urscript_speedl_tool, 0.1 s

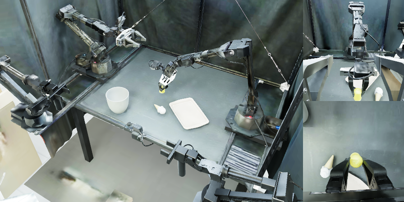R 65 962 1179, -35 92 19, 47 0 88, 28. L -54 723 1274, 87 -2 -49, -49 -2 -87, 65. Camera 1033, 0 67 74, 100 0 0

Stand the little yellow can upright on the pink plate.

speedl(in_tool([-0.133, -0.036, -0.058, 0.03, -0.02, -0.09]), a=5) # right
rq_move(171) # right
speedl(in_tool([0.000, 0.000, 0.000, 0.00, 0.00, 0.00]), a=5) # left
rq_move(0) # left
